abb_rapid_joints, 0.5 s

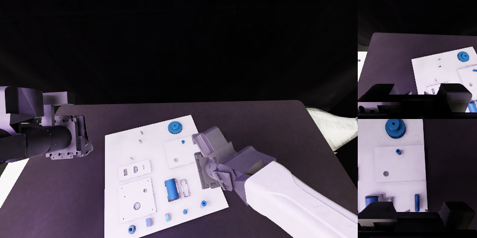R joints 26 92 60 -39 6 16, 282 -120 51, 35 5 -94, 15 -99 1, 39. L joints 0 88 79 -46 0 0, 368 250 167, 58 0 -82, -1 -100 -1, 33. Camera 166 -20 565, 58 -2 -81, -7 -100 -3
T_ROB_R: MoveAbsJ [26.1,91.7,60.4,-39.2,6.3,16.2], vmax, fine, tool0;
T_ROB_R: g_MoveTo 38.9;
T_ROB_L: MoveAbsJ [-0.2,88.2,79.1,-45.8,-0.1,0.4], vmax, fine, tool0;
T_ROB_L: g_MoveTo 32.5;

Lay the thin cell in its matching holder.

T_ROB_R: MoveAbsJ [25.6,91.5,59.9,-39.1,5.2,15.0], vmax, fine, tool0;
T_ROB_R: g_MoveTo 39.0;
T_ROB_L: g_MoveTo 32.2;
